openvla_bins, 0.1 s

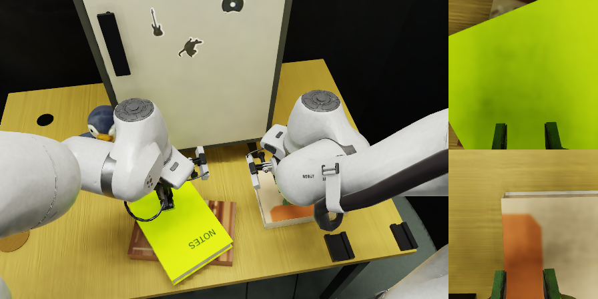R 157 116 925, -5 60 80, -20 -79 58, 32. L -140 127 913, 5 58 82, 27 78 -57, 33. Camera 954, 0 -59 -81

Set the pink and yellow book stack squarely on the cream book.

123 131 125 128 131 134 89 123 127 129 128 133 135 93
